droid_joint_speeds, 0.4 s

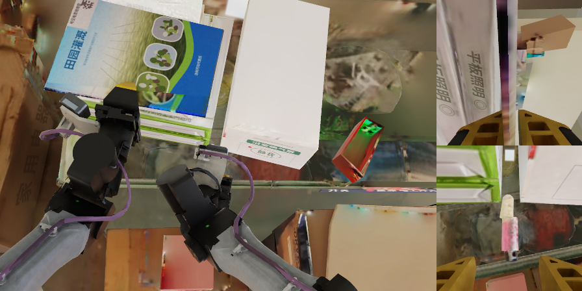R joints 35 107 59 -8 33 36, 402 -86 59, 71 -17 -69, -21 -98 3, 46. L joints -25 108 61 45 -14 -91, 512 61 219, 98 -20 -5, 5 -1 100, 4. Camera 148 -8 856, 37 -12 -92, -5 -99 11

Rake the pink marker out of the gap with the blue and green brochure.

[0.00, 0.00, 0.00, 0.01, 0.00, 0.00, 0.52, 0.00, 0.00, 0.01, 0.00, 0.00, 0.02, 1.00]
